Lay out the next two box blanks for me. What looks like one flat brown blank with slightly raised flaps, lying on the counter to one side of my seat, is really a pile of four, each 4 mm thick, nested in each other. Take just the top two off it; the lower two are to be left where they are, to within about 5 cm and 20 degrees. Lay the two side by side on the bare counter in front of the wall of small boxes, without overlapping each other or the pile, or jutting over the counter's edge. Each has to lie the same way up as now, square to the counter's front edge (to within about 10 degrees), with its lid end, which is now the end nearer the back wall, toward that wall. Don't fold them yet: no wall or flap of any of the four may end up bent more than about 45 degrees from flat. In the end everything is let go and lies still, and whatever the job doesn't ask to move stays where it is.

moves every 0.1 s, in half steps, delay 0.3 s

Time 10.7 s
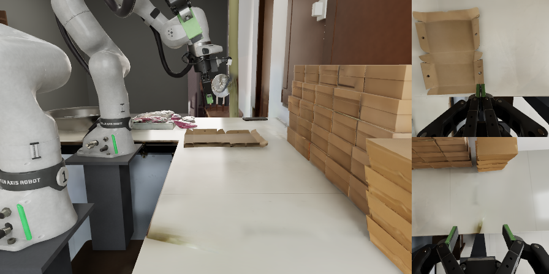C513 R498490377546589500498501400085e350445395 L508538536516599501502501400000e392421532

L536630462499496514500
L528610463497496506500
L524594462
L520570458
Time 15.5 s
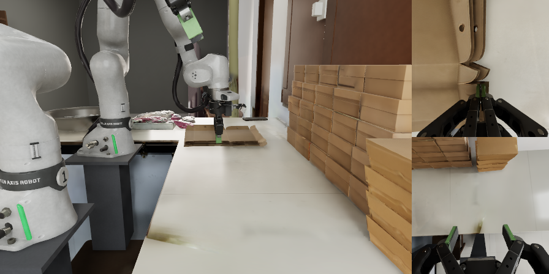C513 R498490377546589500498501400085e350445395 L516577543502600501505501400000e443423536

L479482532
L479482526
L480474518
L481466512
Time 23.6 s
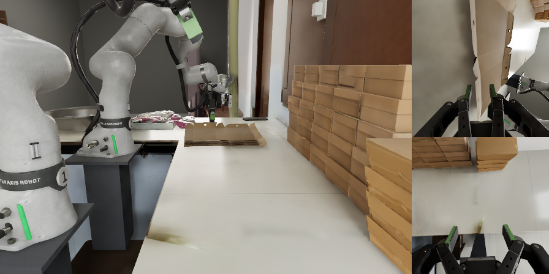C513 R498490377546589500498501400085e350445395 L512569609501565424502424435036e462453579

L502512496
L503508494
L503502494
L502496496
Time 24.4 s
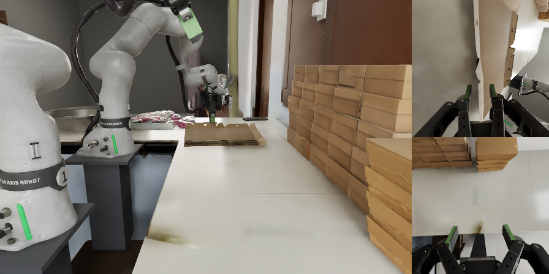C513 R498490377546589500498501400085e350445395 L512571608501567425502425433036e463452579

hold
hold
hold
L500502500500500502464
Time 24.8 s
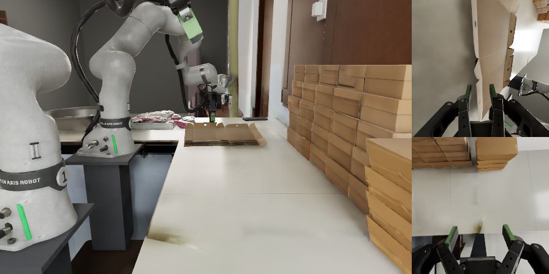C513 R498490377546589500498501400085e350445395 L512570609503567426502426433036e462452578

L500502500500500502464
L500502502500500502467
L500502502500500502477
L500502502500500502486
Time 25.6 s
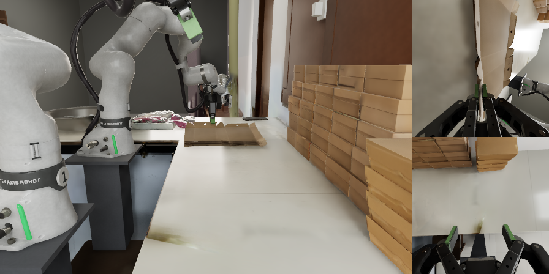C513 R498490377546589500498501400085e350445395 L512570609502567426502426433005e462452578

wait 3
L500486500496500500496
L500470498494500499496
L501440494486500501496
L501412492480500500497
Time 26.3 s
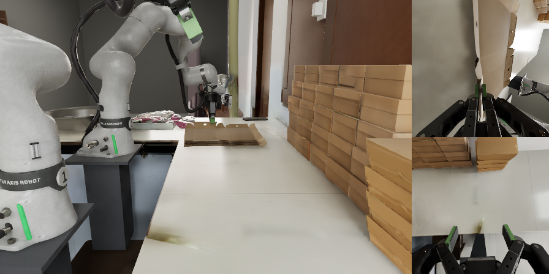C513 R498490377546589500498501400085e350445395 L512571608502567426502426433004e462452578

L501384486476500498497
L500366482472500497497
L499364476474498497497
L501370472474498495497
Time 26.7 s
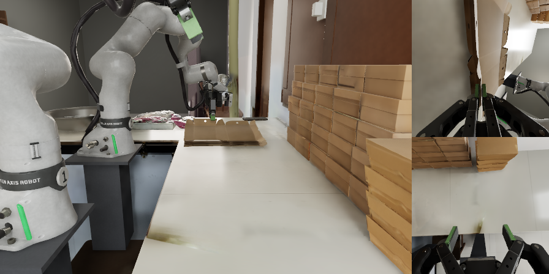C513 R498490377546589500498501400085e350445395 L513564607501562422503422438004e462451578

L503388468478496496497
L505404468480496496497
L504434476486498497497
L504456484490498495497
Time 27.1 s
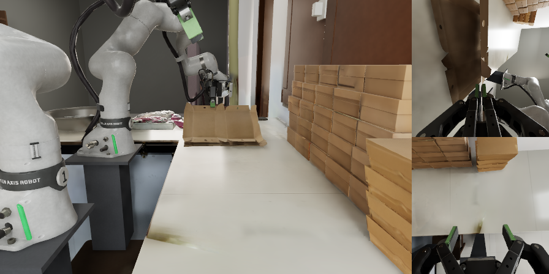C513 R498490377546589500498501400085e350445395 L512547604500553415503415447004e459448578

L503472490492498495497
L503478492494496495497
L503480492494496495497
L503480494494496495497
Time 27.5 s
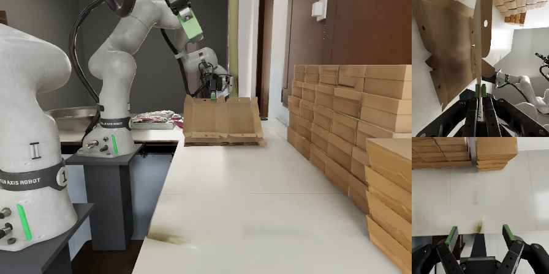C513 R498490377546589500498501400085e350445395 L512540602500549413502413451004e457446577

L501482494494498497497
L498486496
L498492496
L500498496
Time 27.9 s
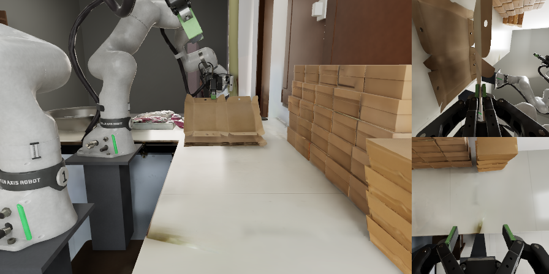C513 R498490377546589500498501400085e350445395 L513539601501548412502412452004e456446578

L500500496
L500502496
hold
hold
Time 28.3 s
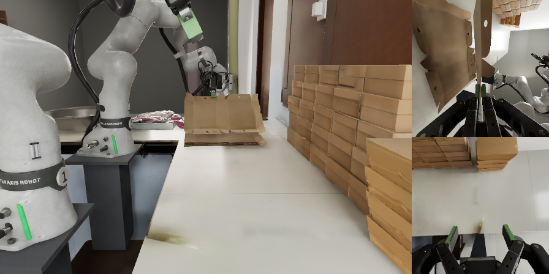C513 R498490377546589500498501400085e350445395 L513537601502547412501411454004e455445578

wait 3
L500502482
L502502462
L503502428
L506504402
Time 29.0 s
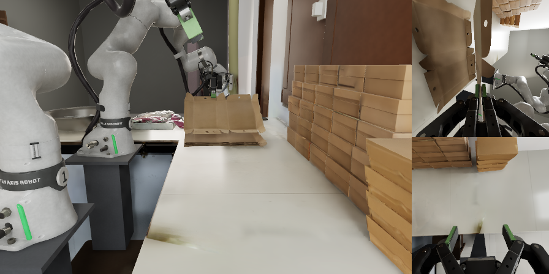C513 R498490377546589500498501400085e350445395 L513537601502546411502411454004e455445578

L508506370
L508506348506500499497
L504504331506498499497
L500502325506498499497
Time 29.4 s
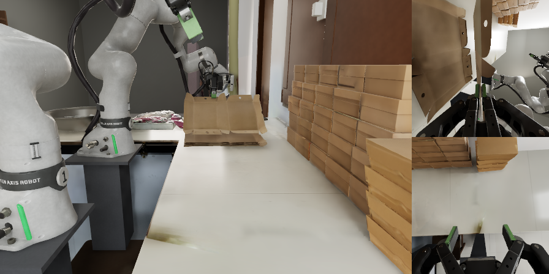C513 R498490377546589500498501400085e350445395 L513537591501544410502410456004e454441573

L498502325506498499497
L498502327506498499497
L498504329508496499497
L500504331508496499497
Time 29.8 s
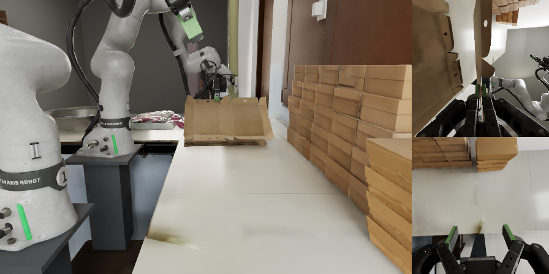C513 R498490377546589500498501400085e350445395 L515537567500544410501410456004e450432562

L499504333508496499497
L501502335506498499497
L503502335506498497497
L505502338506498497497
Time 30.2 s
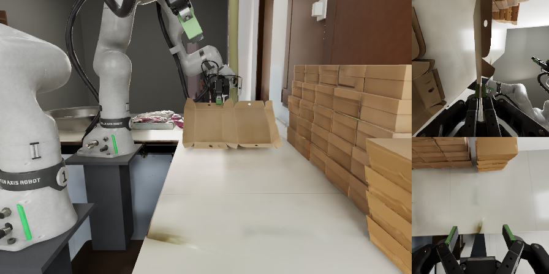C513 R498490377546589500498501400085e350445395 L516537539500544410501410456004e444425551

L507502338506498497497
L507502338508498497497
L509502340506498497497
L511502338506500497497
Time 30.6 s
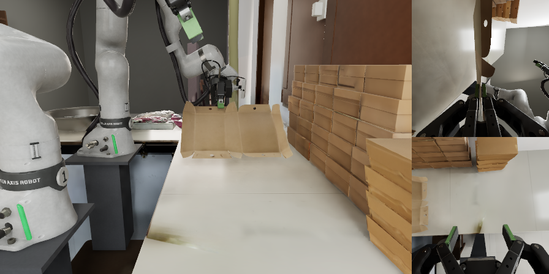C513 R498490377546589500498501400085e350445395 L516537516500544410502410456004e440422543

L513502338506500497497
L515502339506500497497
L517500337
L519500337
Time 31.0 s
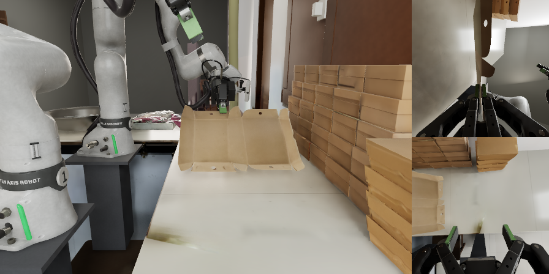C513 R498490377546589500498501400085e350445395 L517538487500545411501411455003e436420535

L523500334
L528500330
L533516337
L534534345
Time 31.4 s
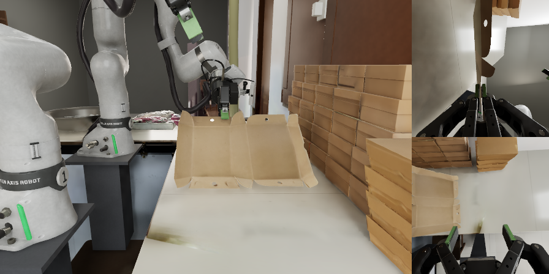C513 R498490377546589500498501400085e350445395 L516538462500546411501411454003e436420529

L534568385502500500497
L536594421
L537612456504500498497
L537618476505500494497
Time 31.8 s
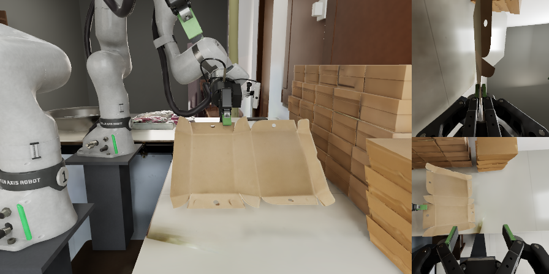C513 R498490377546589500498501400085e350445395 L516539439500548412501412452003e440422524

L534614485507502495497
L531608491509502493497
L529600495509502493497
L528594497511502493497
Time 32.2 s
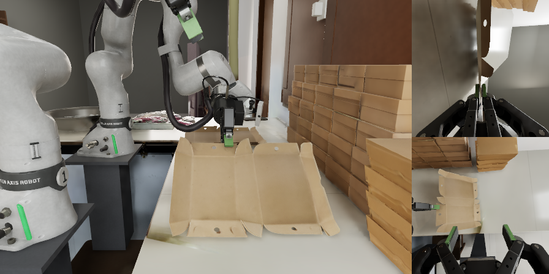C513 R498490377546589500498501400085e350445395 L516553433499550413503413450004e452428521

L528586499511502493497
L528582499509502493497
L526570497507502493497
L526562497507500493497
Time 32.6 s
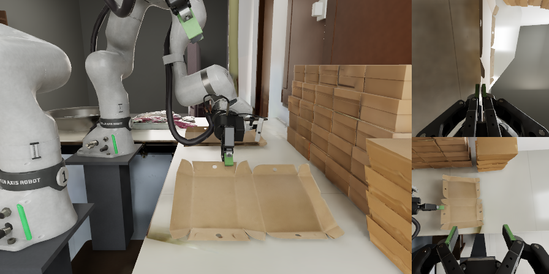C513 R498490377546589500498501400085e350445395 L517566434499554416503416446004e461434520

L525546495505500492497
L525532493505502492497
L523522492503502492497
L523516492503502492497
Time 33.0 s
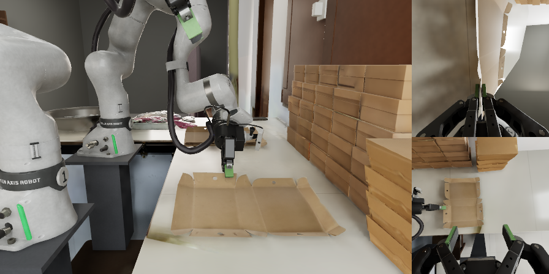C513 R498490377546589500498501400085e350445395 L517574435499556417504417444004e466438519

L523516494503502492497
L521516494503502492497
L519516494503502494497
L513512495
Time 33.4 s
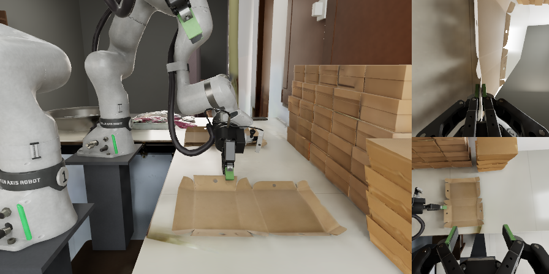C513 R498490377546589500498501400085e350445395 L518575435499556417503417444004e467439518

L506508497
L502502500
hold
hold
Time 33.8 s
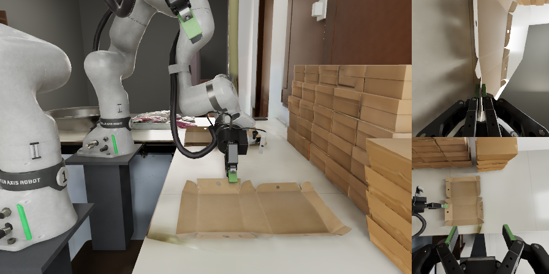C513 R498490377546589500498501400085e350445395 L520577434500557418500418443003e468440517

L498496502
L498496502
L498496502
L498496502
L498496502
L498496502
L498496502
L498496502
L498496502
L498496502
L498496502
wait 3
L498500502500500500533
L498500500500500500533
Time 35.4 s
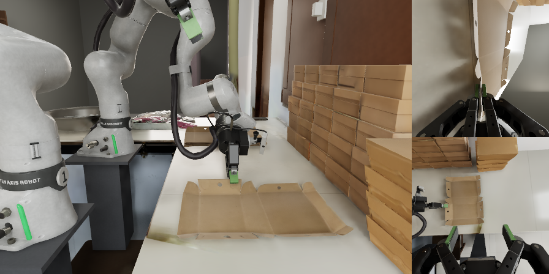C513 R498490377546589500498501400085e350445395 L520577434500558418500418442004e468440517

L500500500500500500530
L500500500500500500521
L500500500500500500512
hold
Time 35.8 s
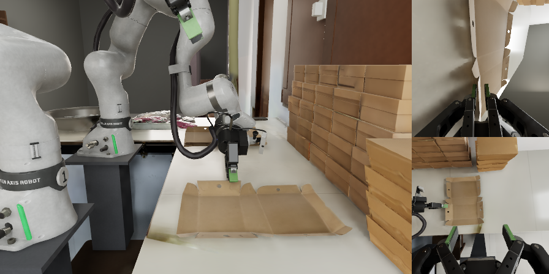C513 R498490377546589500498501400085e350445395 L520577434500558418500418442015e468440517

hold
hold
hold
hold
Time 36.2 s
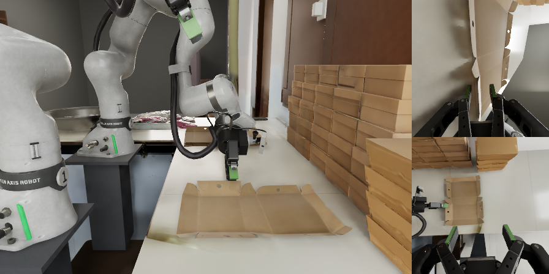C513 R498490377546589500498501400085e350445395 L520577434500558418500418442036e468440517

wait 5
L501486512
L502474522
L500450540
L498430554
L493402572
L489378583
L484384619
L478398649
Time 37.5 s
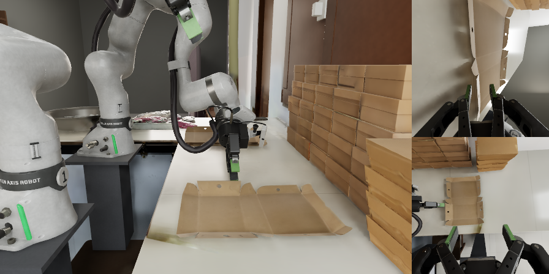C513 R498490377546589500498501400085e350445395 L522571439502558419500419442036e464436519

L472434674502502504500
L469462686501500506500
L466482688501502506500
L469490684501502506500
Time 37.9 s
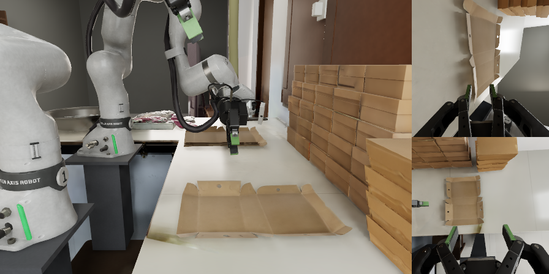C513 R498490377546589500498501400085e350445395 L523557457502559419499419441036e451427526

L473492682502504504500
L477492679
L479492679500504502500
L481492679
